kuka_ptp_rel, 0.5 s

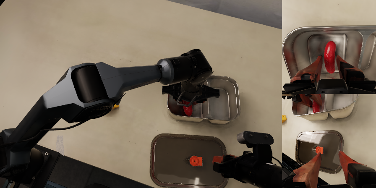R joints -9 69 -15 48 42 -62, 169 -217 70, 26 44 -86, 31 -88 -35, 46. L joints -46 137 -113 0 65 -61, 333 -81 28, 9 -6 -99, 21 -97 8, 38. Camera -9 -38 720, 41 14 -90, 32 -95 0

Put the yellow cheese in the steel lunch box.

R: PTP_REL {A1 22.56, A2 3.42, A3 -4.96, A4 -4.44, A5 -8.56, A6 9.74}
R: GRIP(46.0)
L: PTP_REL {A1 0.68, A2 -10.49, A3 6.52, A4 0.56, A5 -0.87, A6 0.02}
L: GRIP(38.6)
